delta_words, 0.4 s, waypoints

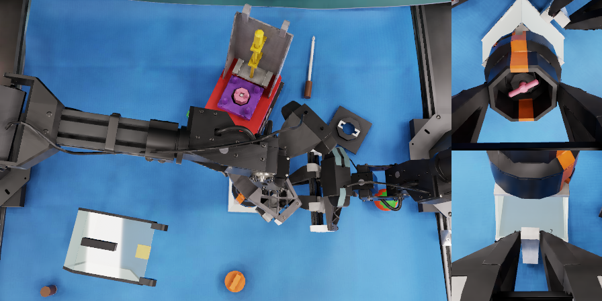R 112 743 90, -87 50 0, 0 1 100, 14. L 53 673 92, -1 100 0, 68 0 -74, 52. Camera 790, 1 97 22, 100 -1 0

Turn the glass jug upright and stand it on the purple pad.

R right 0 close 14 L away 1 cw 1 close 35
